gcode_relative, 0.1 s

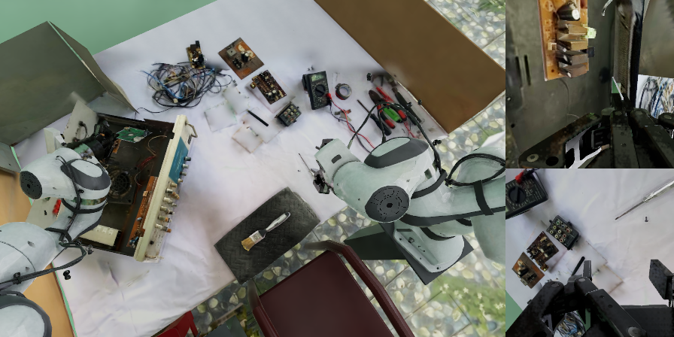R 313 -167 203, 51 -16 -84, -63 59 -50, 60. L 746 306 87, 51 -46 -73, 54 -50 68, 3. Camera 177 127 972, 26 -16 -95, -53 -85 0

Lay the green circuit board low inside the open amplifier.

T1 G91 G1 X0.0 Y0.0 Z0.0 A0.0 B0.0 C0.0 S59.5
T2 G91 G1 X-0.4 Y-0.4 Z0.3 A0.0 B0.0 C0.0 S0.2
